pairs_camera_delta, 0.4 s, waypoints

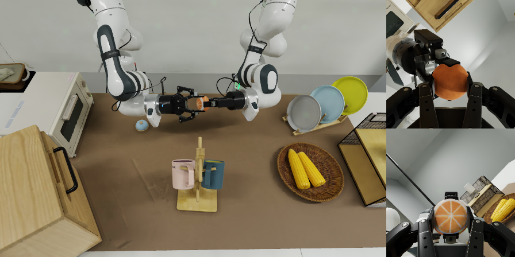R 35 -92 810, 96 1 -29, 5 98 19, 49. L 37 -92 811, -92 13 -38, 40 16 -90, 47. Camera 892, 2 -59 -81

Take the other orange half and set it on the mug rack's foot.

R: position x=+0 y=+0 z=+0 rotation rx=+0.2 ry=+0.1 rz=-0.2 grip=-40 | L: position x=-1 y=+0 z=+0 rotation rx=-0.1 ry=+0.3 rz=+0.3 grip=+29
